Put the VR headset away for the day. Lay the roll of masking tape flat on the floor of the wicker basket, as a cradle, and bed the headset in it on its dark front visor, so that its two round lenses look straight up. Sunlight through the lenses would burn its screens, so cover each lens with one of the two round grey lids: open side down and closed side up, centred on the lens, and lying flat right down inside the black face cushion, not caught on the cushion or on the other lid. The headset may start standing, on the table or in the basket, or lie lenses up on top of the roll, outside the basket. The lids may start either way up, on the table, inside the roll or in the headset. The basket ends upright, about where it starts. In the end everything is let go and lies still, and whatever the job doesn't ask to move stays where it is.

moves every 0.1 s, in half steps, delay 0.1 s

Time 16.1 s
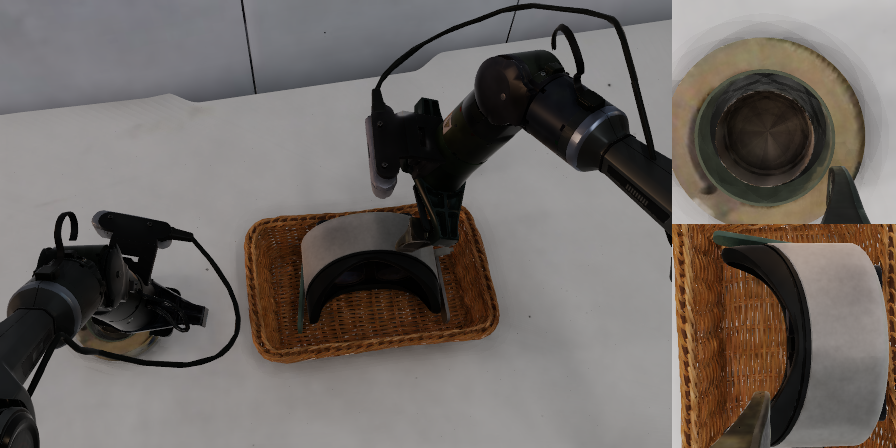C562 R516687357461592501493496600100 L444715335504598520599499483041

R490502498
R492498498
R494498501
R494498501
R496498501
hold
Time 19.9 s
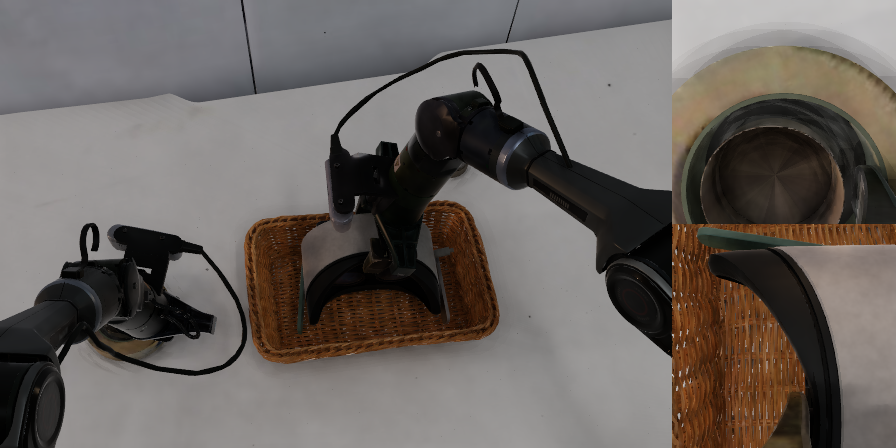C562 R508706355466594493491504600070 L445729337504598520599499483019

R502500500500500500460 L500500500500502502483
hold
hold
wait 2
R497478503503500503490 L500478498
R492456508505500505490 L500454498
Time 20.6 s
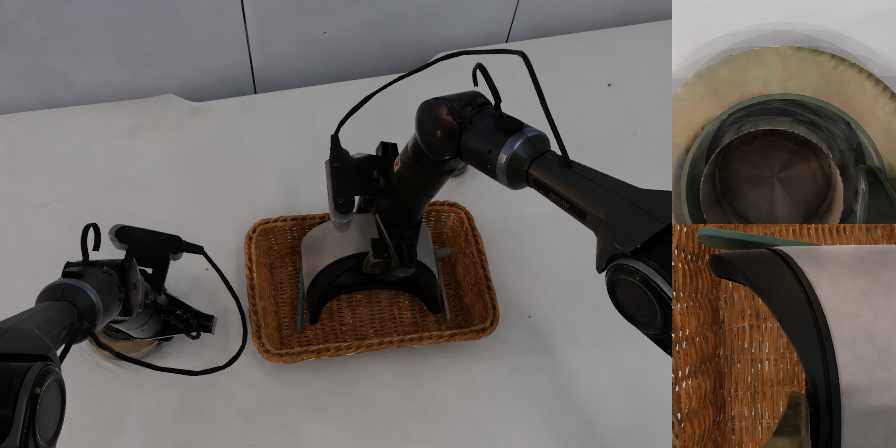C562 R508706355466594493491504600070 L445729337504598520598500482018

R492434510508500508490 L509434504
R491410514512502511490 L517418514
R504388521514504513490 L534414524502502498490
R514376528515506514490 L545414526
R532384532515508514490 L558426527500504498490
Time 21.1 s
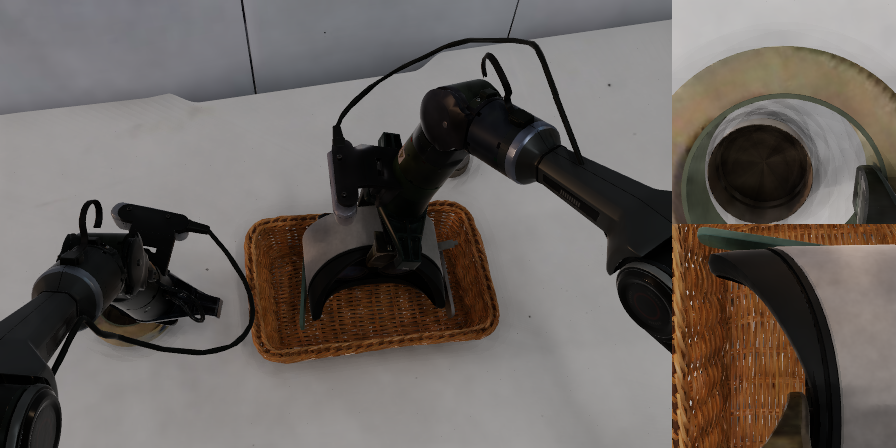C562 R509699355466594494490503599071 L449717339504598518598499481018

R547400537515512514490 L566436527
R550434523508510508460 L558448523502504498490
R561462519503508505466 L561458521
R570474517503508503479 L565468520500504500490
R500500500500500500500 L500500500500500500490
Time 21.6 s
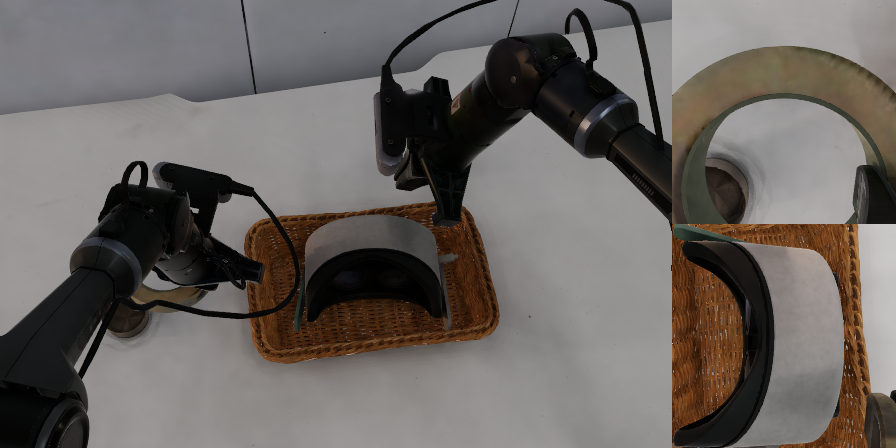C562 R519683363460591506498493600001 L462707345506598519598499478018

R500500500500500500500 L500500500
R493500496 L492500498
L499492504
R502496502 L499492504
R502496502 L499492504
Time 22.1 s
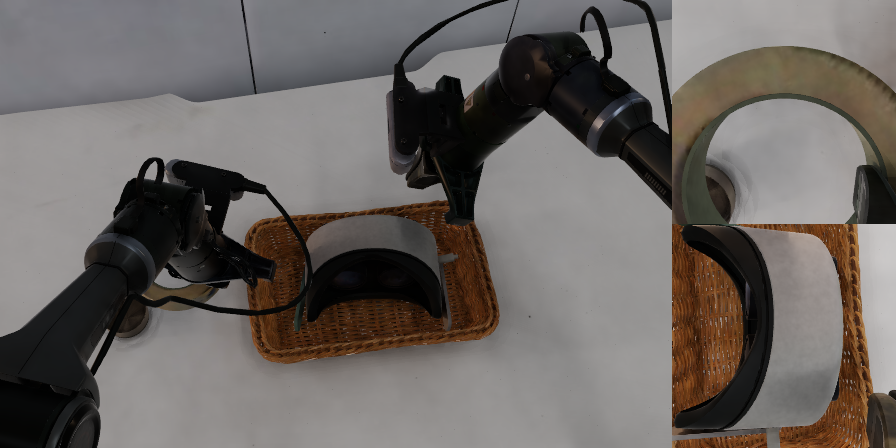C562 R521683363460591506498493600000 L464707345505598518598499478018

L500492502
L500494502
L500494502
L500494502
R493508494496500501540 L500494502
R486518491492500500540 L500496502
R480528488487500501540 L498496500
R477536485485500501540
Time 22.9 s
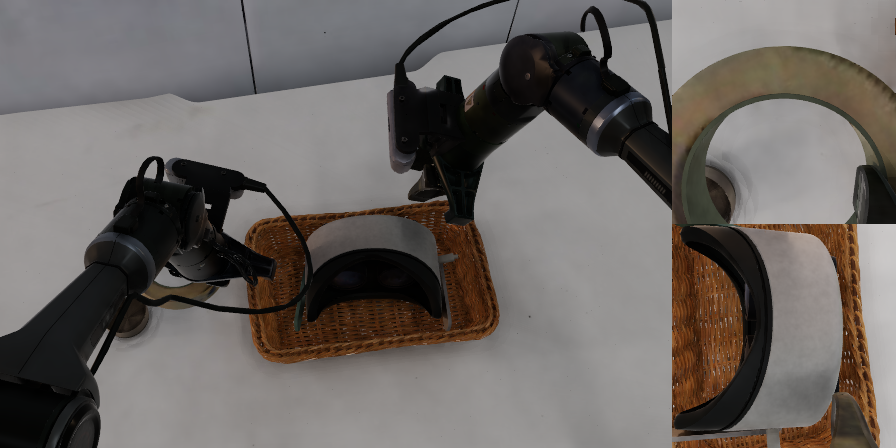C562 R521684363460591505498494600039 L464707346505598519598499478018

R475536484484500501540
R473534482484498501524
R471534481485498501508
R472534480485498501500
R472536480486500499500
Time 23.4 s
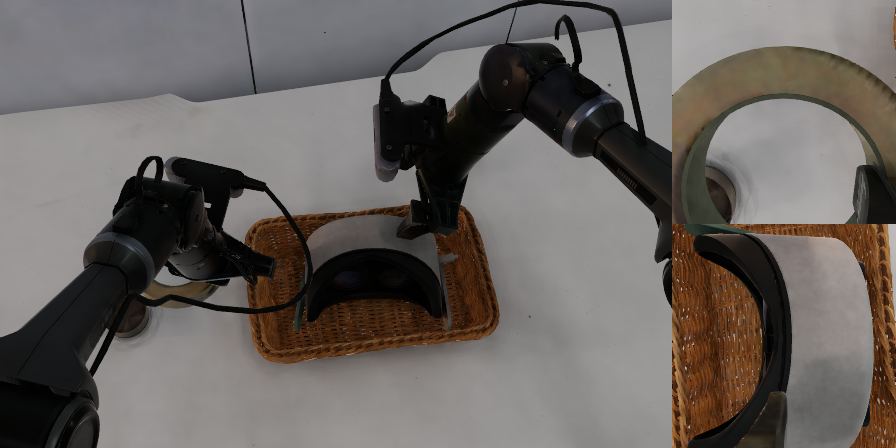C562 R517691361459591496499504600086 L464706346505598519598499478018

R472538480484500499500
R471546481484500497500
R469552483485498495500
R471556483489498494500
R473552484493498496500
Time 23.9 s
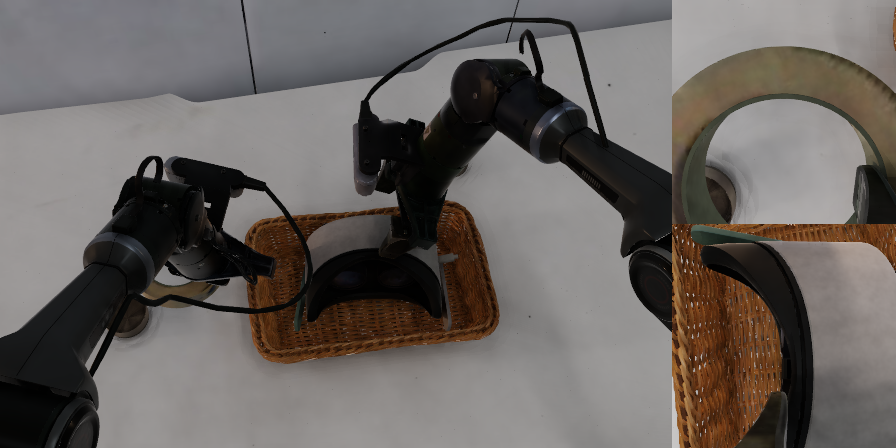C562 R513700358461591488499513599086 L464706346505598519598499478018

R478540487
R481534492
R483532494
R483530492
R484530490
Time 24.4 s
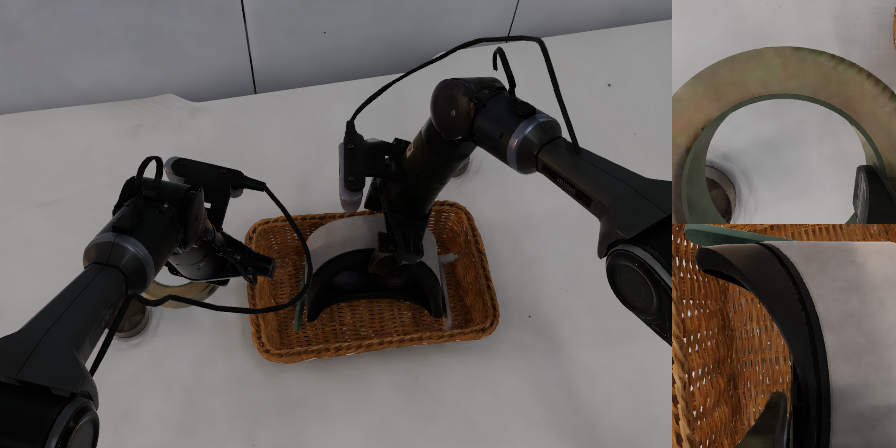C562 R510706356463592485499516599086 L464706346505598519598499478018

R486522491
R487522493
R487522493
R487526493
R488524491
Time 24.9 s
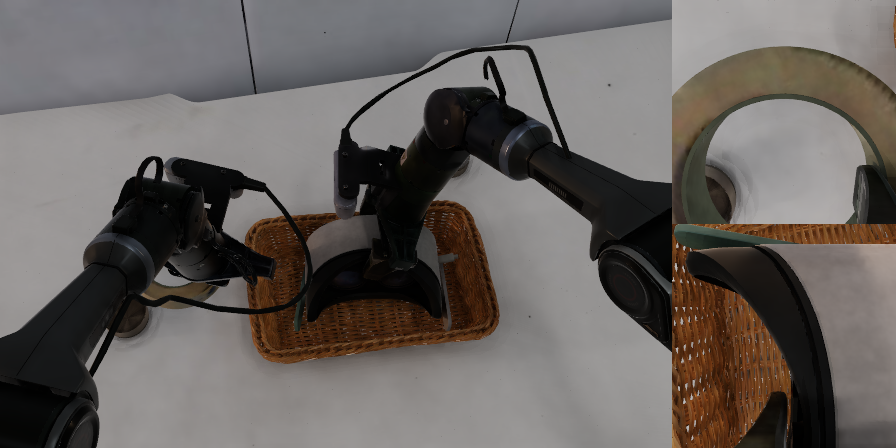C562 R509710356463592485499516599086 L464706346505598519598499478018

R490518492
R492512492
R493510494
R493510494
R493508494
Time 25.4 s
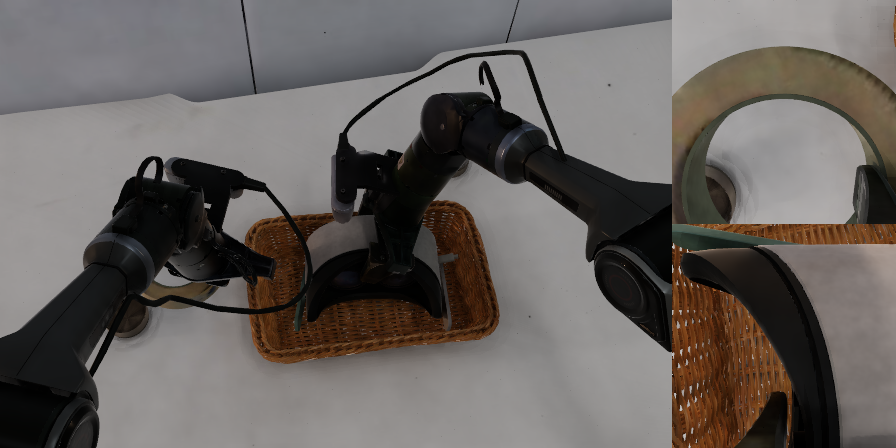C562 R508711355463592485499516599086 L464706346505598519598499478018

R495508495
R497506495
hold
hold
hold
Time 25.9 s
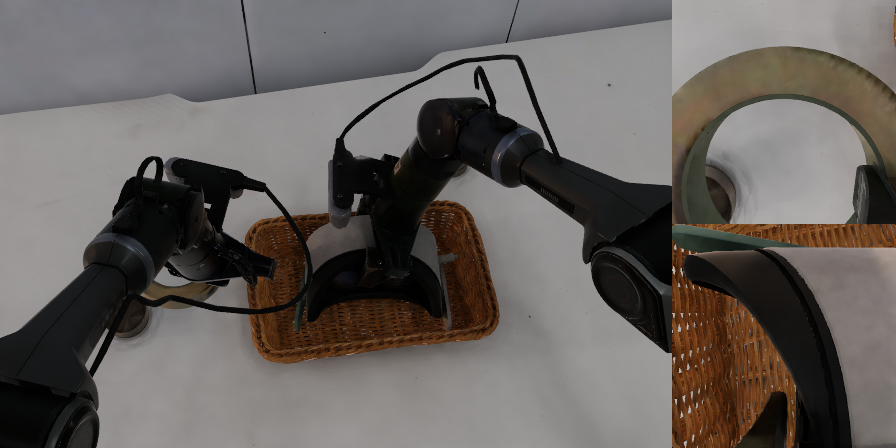C562 R507712355463592485498516599086 L464706346505598519598499478018

hold
R500500500500502500460
R500500500500502500460
R500500502502502500460
R502500502500500500460
R502498502500500500460
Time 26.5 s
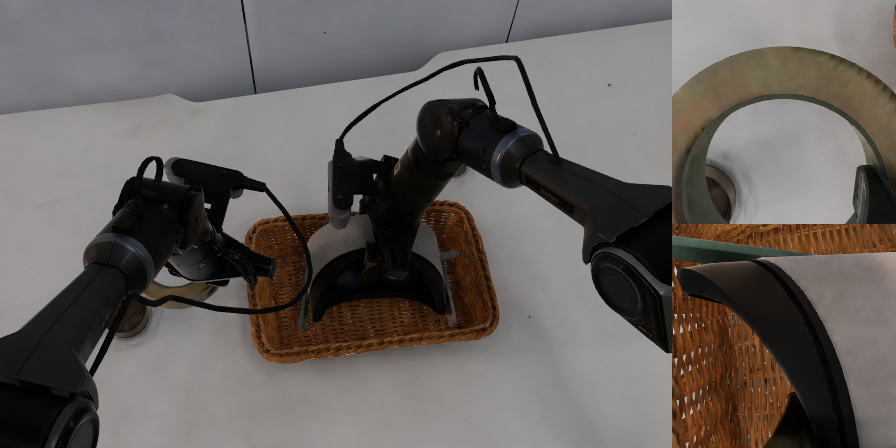C562 R507712354463591484498516599070 L464706346505598519598499478018

R500498502500500500460
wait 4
R497478505503500503490
R494458511507502506490
R492440510507502506490
R490422510507502506490
R490424510507502506490
R490436506507500506490
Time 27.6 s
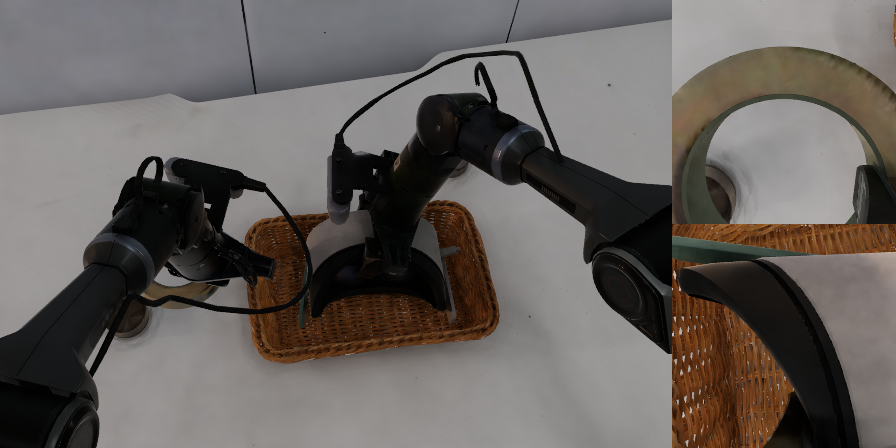C562 R507709355463592485499515599070 L464706346505598519598499478018

R493450503507500506490
R494460501505500505490
R494462501505500505490
R494462501505500505490
R494468501
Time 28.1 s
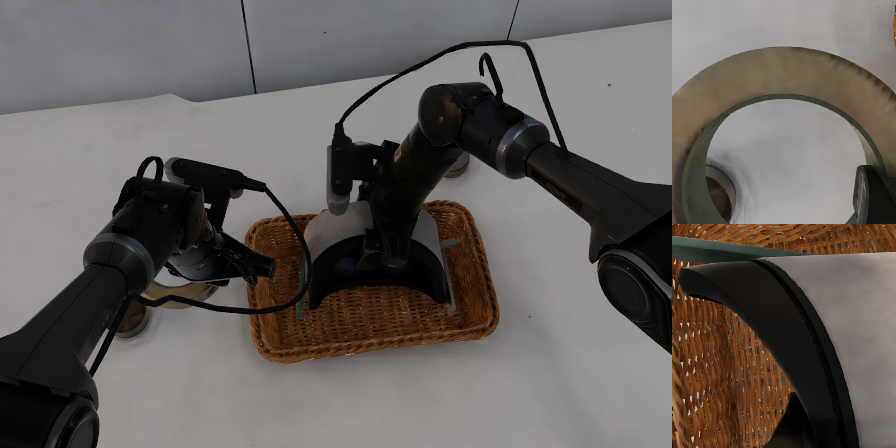C562 R507705356461591487499514599070 L464706346505598519598499478018

R496480501
R498490502
R498496502
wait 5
R511474506503502503490
R524446511507504506490
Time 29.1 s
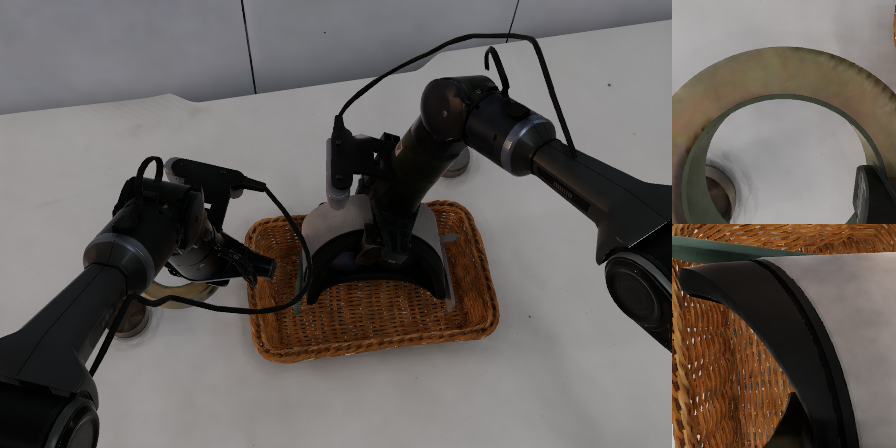C562 R506702356461591488499512599070 L464706346505598519598499478018

R526448512505504505490
R545454518505506505490
R560464523505508503490
R559474521503506503490
R567480523504508501490
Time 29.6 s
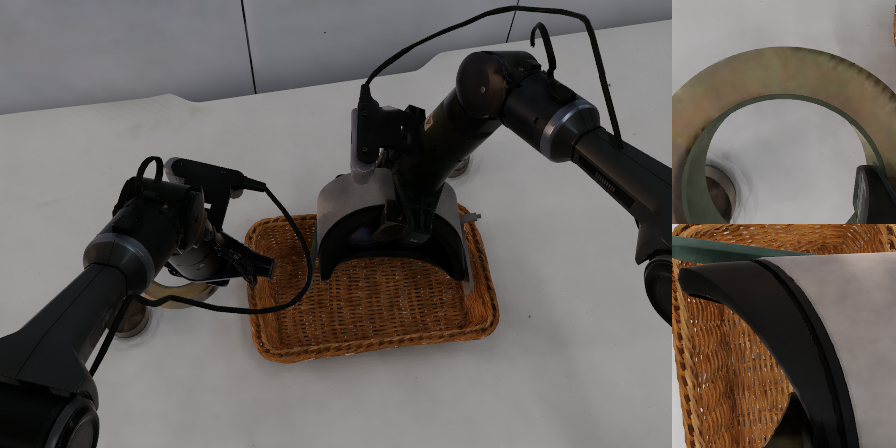C562 R514690360456590495503507600070 L464706346505598519598499478018

R575486522504508501490
R583488524506510501490
R589490523506510501490
R589490522506512501490
R590490520506512501490
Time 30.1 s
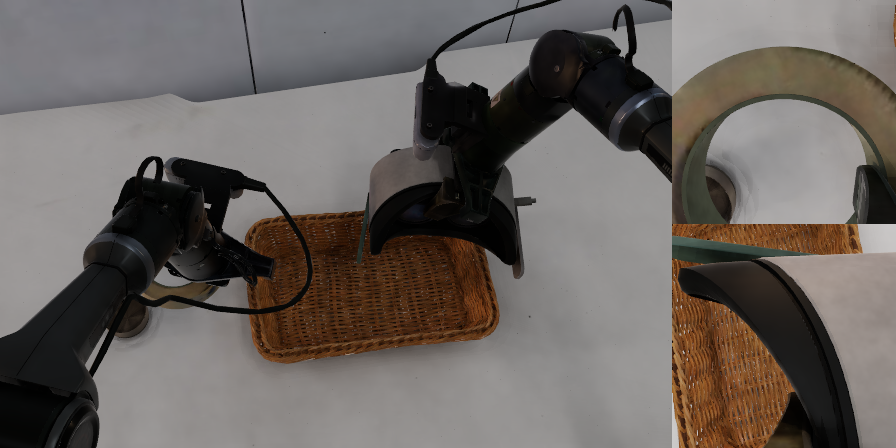C562 R528686363455589500510505599070 L464706346505598519598499478018

R563494514504508501490
R563496512506508499490 L529496506500502500490
R572496509506510499490 L557490512500504500490
R582494508506510499490 L578486517500506500490
R563496510506508501490 L561490513
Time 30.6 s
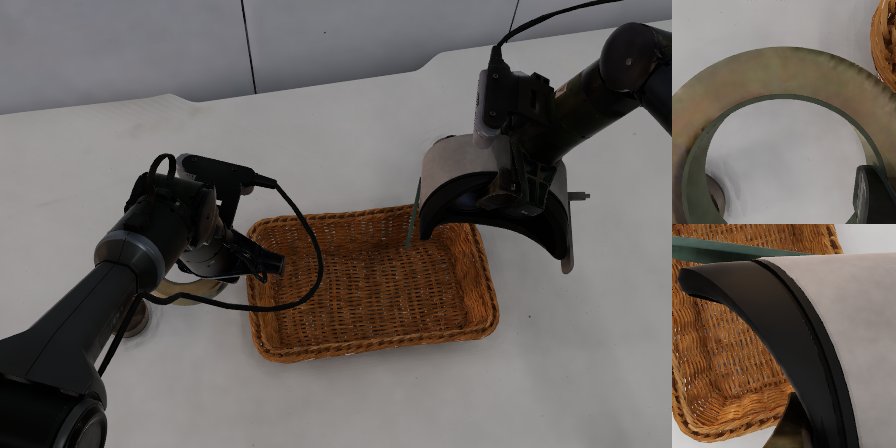C562 R542683365455589506517502599070 L469705347506598519597499477018

R566496506508510500490 L559494509
R573498502508512500490 L566496508498502500490
R582496497508512500490 L576496510
R565500504506510499490 L560498505
R565500502507510497490 L561502501498502500490
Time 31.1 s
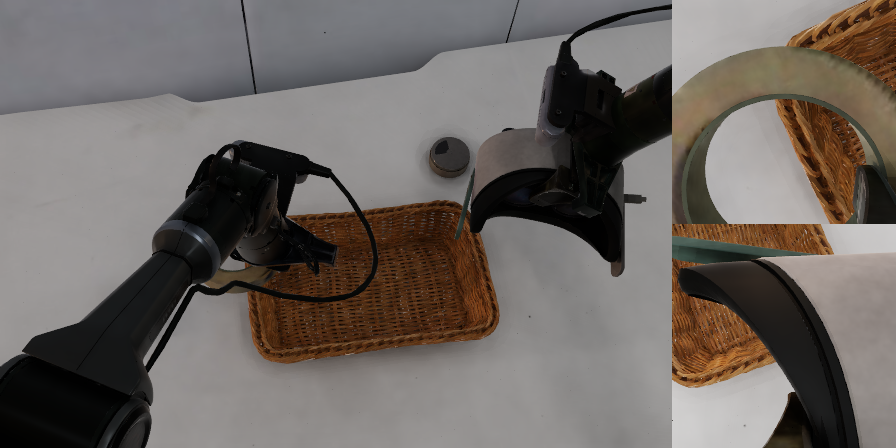C562 R557680365456589513524498597070 L483703349507598520597498474018

R572498497509512498490 L566504500
R584498492509514498490 L578506501498502502490
R566500498506510499490 L562504499
R538504504504506499490 L562508495
R515508505 L567512492500502502490
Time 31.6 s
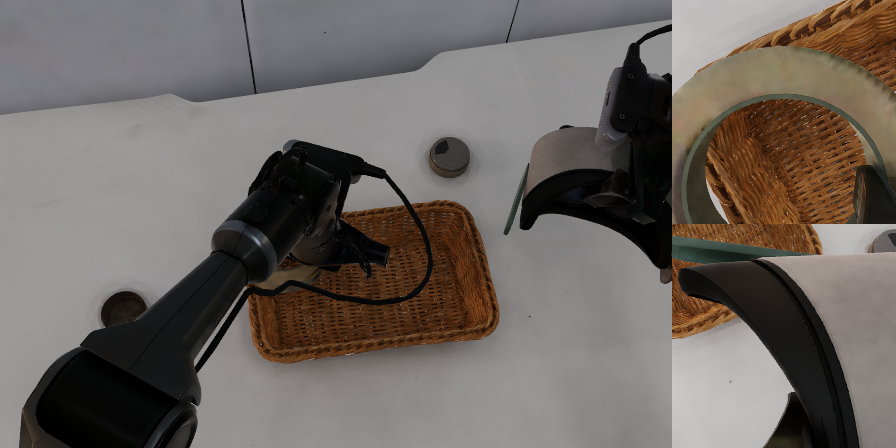C562 R571678363458588521532493595070 L496703349508598519596498472018

R503508503 L578516490
R502510502 L585526486
R503510503 L585532484500502500490
R503510503 L567530486
R503508505 L554538489
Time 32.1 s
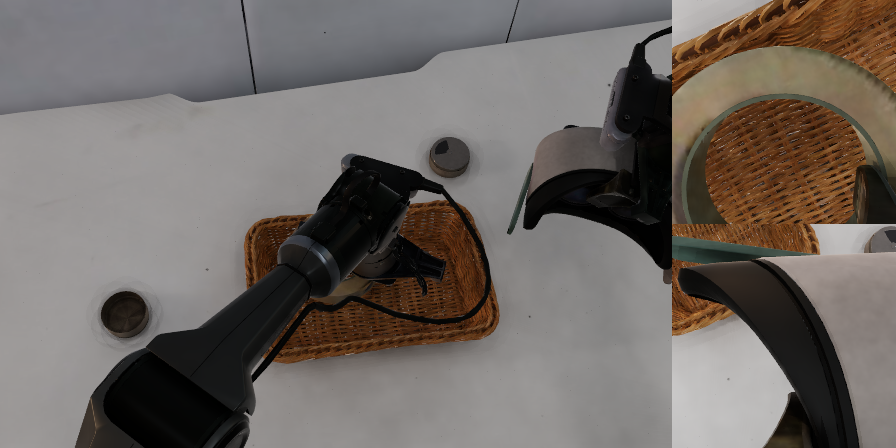C562 R571678363458588521532493595070 L512707346508598519596498470018

R501506504 L542540493
R502504502 L533538497
R502504500 L525536499
R502504500 L518532504
L513528505
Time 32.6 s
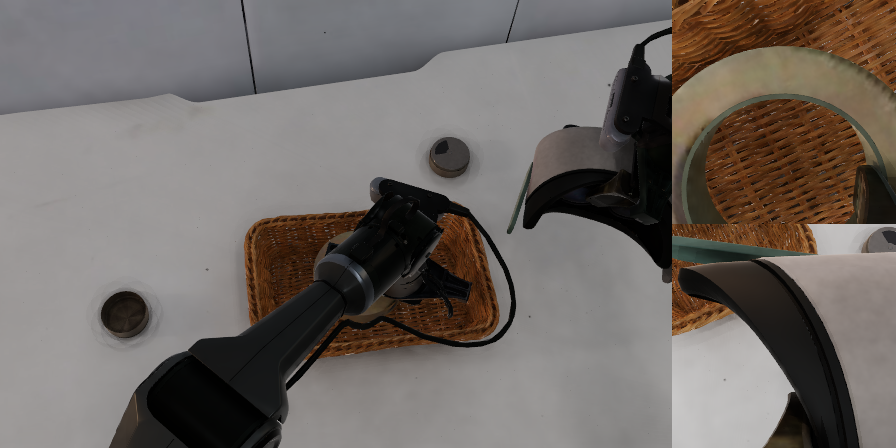C562 R571678364458588522532492594070 L518715344506598518596499471018

L509526504
L508526502
L504528499
L502530498
L502530498
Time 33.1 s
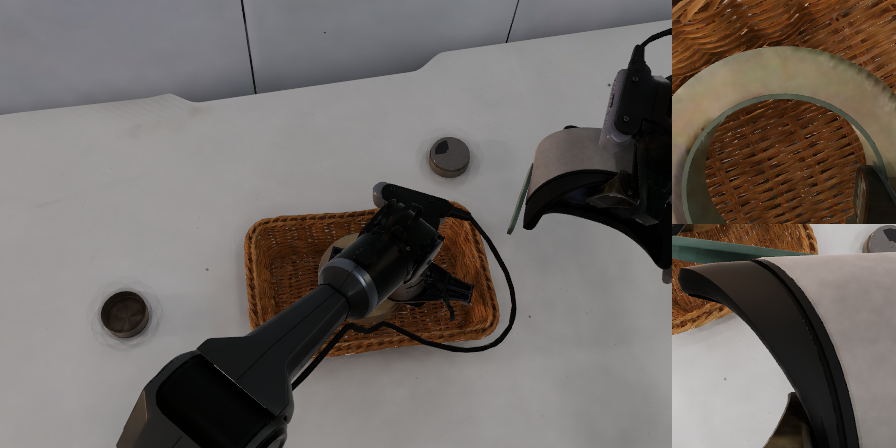C562 R571679364458588521532492594070 L519719345507598519596498471018

L502526498
L502518498
L502514498
L502510498
L502510498
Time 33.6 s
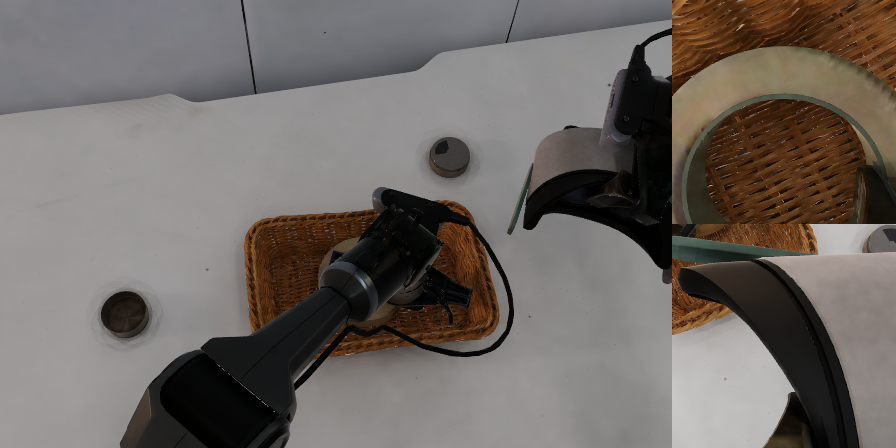C562 R571679364458588521532492594070 L519721345507598519596499471018

L502510498
L502508498
L502506498
hold
hold
hold
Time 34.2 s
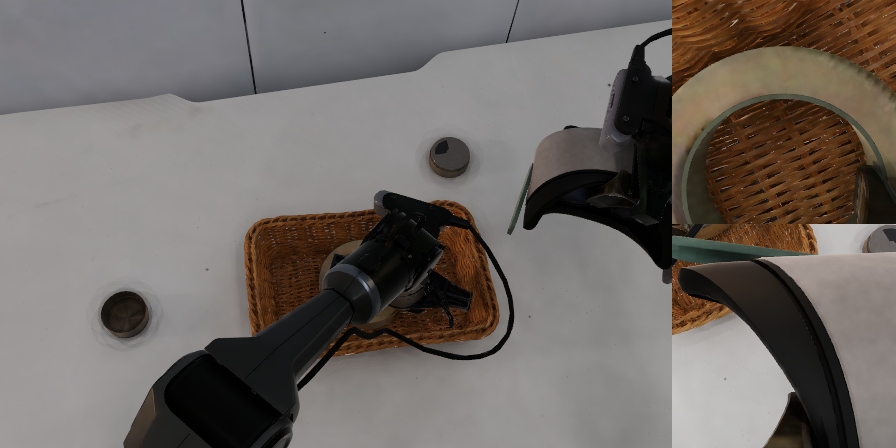C562 R571679364458588521532492594070 L519722344507598519596499471018

hold
L500498500500502500517
L500498500500502500517
L500496500500502500513
L500496500
L497468495
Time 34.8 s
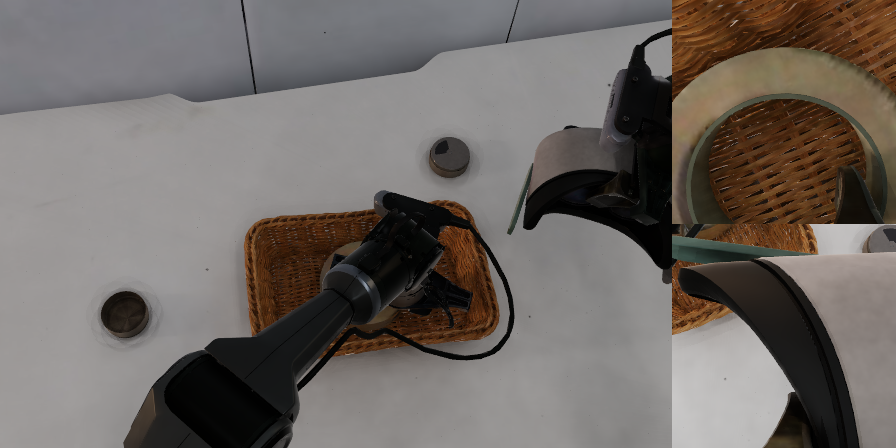C562 R571679364458588521532492594070 L519722344507598519596499471034

L496442491
L493420484502508502500
L491412476503514503500
L486414468505524505500
L481418463507530508500
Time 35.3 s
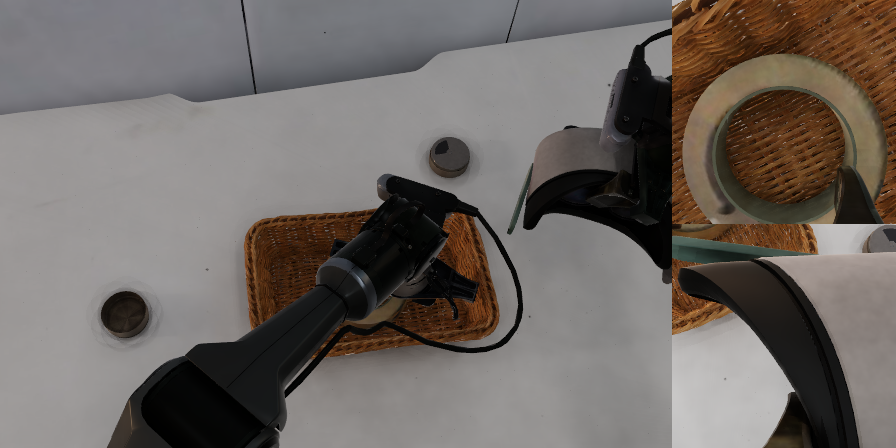C562 R571679364458588521532492594070 L520710343509597522594499467034

L476422458508538510500
L475424456510542510500
L481450467507530508500
L481452467508532508500
L477448462510536508500
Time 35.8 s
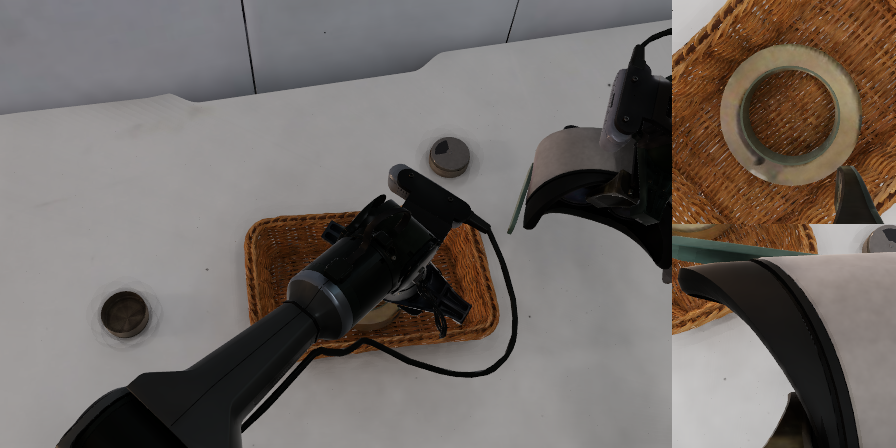C562 R571678364458588521532492594070 L516694337510596526583506445034

L471440453514544509500
L472434451517546508500
L468438450517546508500
L468442450516546510500
R470502496496498507490 L469454454514540509500
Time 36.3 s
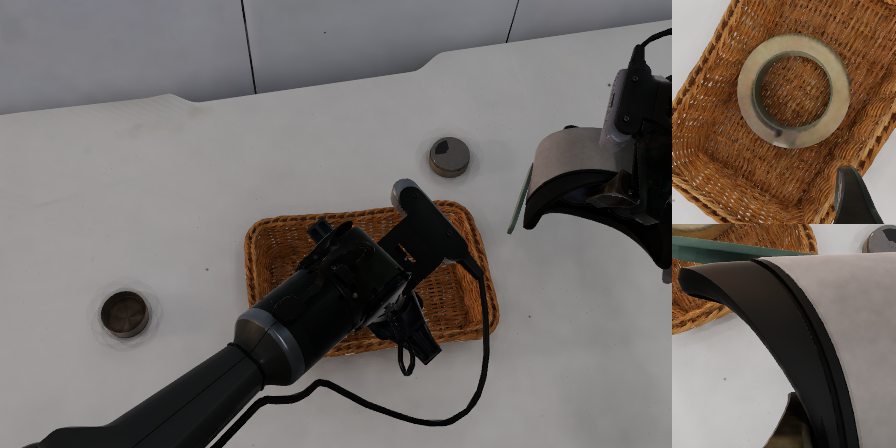C562 R571678364458588521532492594070 L511681328514594532564516425034

R439502489493496515490 L472464459512534509500
R415504486490496518490 L476470462510530508500
R425504486492496517490 L481480473509522506500
R426506482490496516490 L481482473509522506500
R423506479488498518490 L478482471509524506500
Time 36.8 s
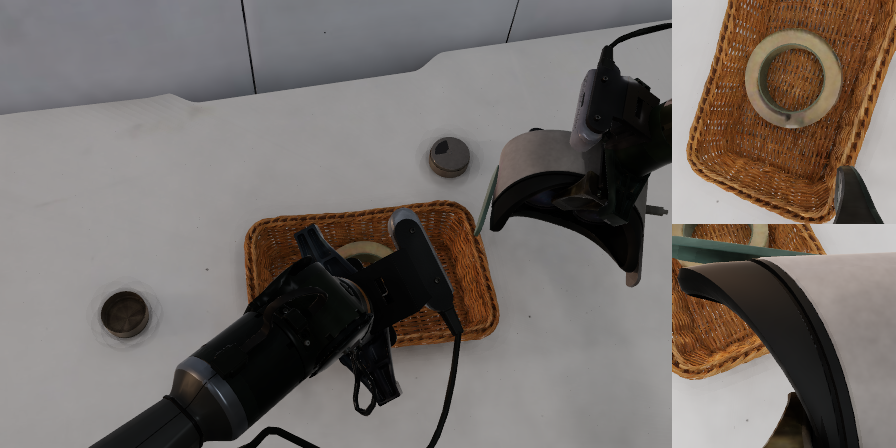C562 R560678362450585517529498596070 L506674320517592536544525414034

R415508477486498519490 L475480466511526506500
R429506478488498516490 L481484473507522506500
R428506474486498515490 L482486471509520506500
R424504471484498517490 L478486469509522506500
R414504465484498519490 L473486463510526508500
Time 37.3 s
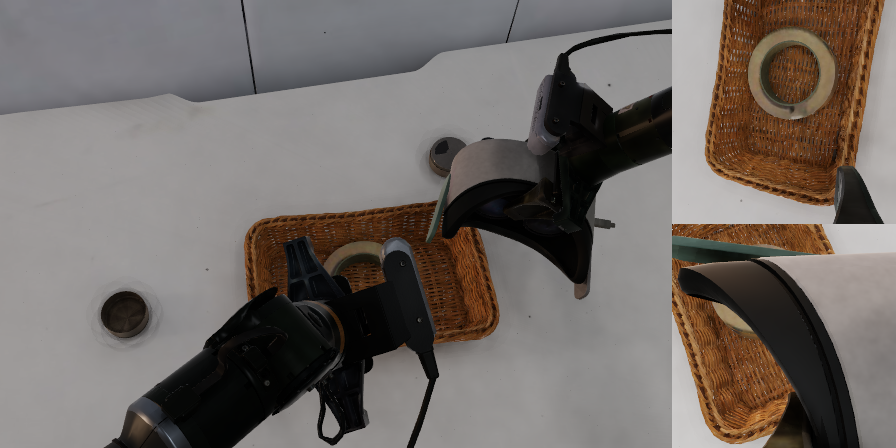C562 R546679359441580510527507596070 L501670315520590539530532410034

R431504471484498515490 L479490473509520506500
R432504467484498515490 L479492473509522506500
R427502461482498517490 L476492470509522506500
R418502455480498518490 L473492465510526508500
R432500463482498515490 L479494473508520508500
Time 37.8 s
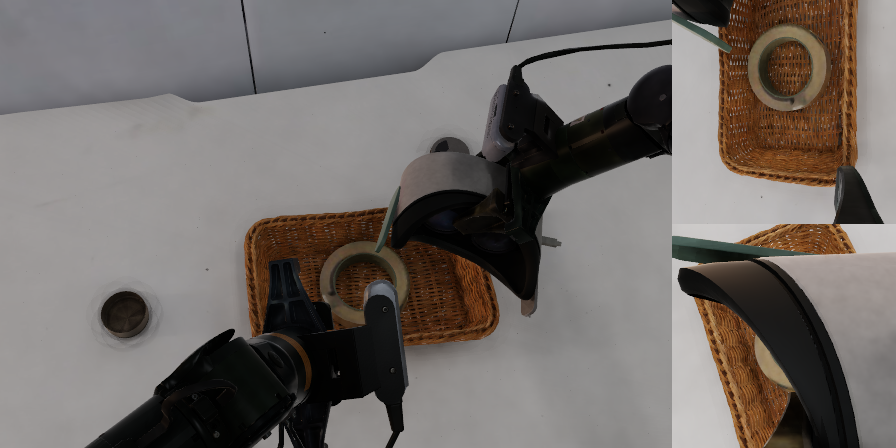C562 R532679354432574503524518595070 L497667309522588542514540409034

R434500457481498512490 L479496473508520508500
R431500452479498514490 L476498470510522508500
R422500446476498515490 L473498465512526509500
R438502454479498512490 L479498473509520506500
R439500450479498512490 L479500473509520506500
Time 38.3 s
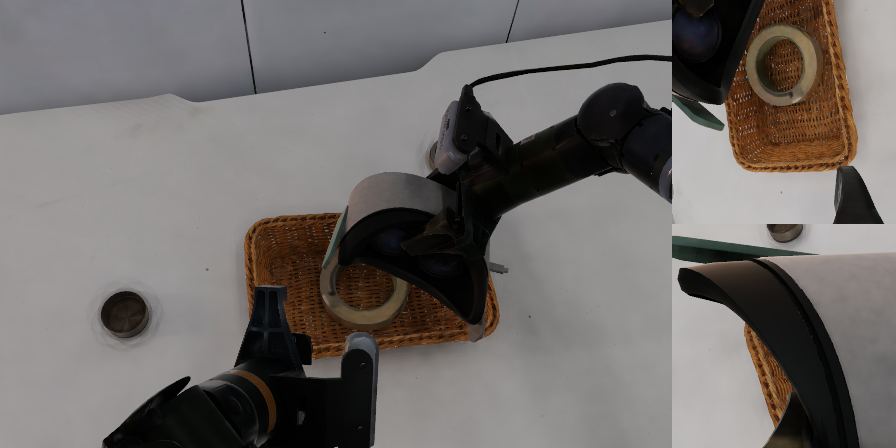C562 R518679347426567495520530593070 L492665303525586545497547412034

R436498445477498511490 L478502471511522506500
R428498437475498513490 L473504465512524509500
R442498446477496509490 L479504475508520508500
R443498443476496509490 L479506475508520508500
R440498438473498511490 L477508473510522508500
